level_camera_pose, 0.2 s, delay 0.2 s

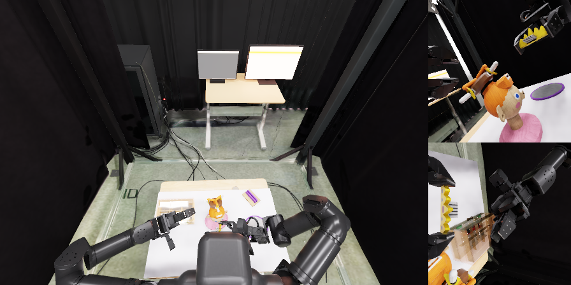R 44 998 315, -91 35 22, 23 0 97, 63. L -96 988 412, 90 7 43, -25 89 39, 22. Camera 1211, 2 73 68, 100 -2 0
R511749329409535522523500597063 L476747353590507543475589539022

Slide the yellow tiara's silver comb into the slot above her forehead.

R511749329409535522523500597056 L475747354588505546474588540022
